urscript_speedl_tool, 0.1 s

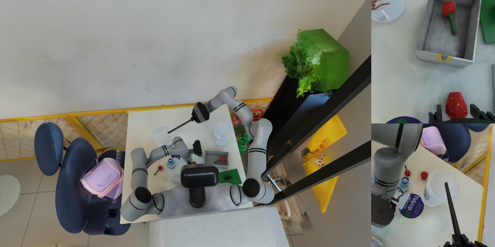R 21 977 627, -50 86 13, -46 -39 80, 10. L 7 1245 447, 20 98 2, 13 0 -99, 57. Camera 1277, -2 85 52, 100 2 0

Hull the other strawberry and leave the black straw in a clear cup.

speedl(in_tool([0.000, 0.000, 0.000, 0.00, 0.00, 0.00]), a=5) # right
rq_move(255) # right
speedl(in_tool([-0.002, 0.001, 0.037, 0.00, 0.00, 0.00]), a=5) # left
rq_move(24) # left
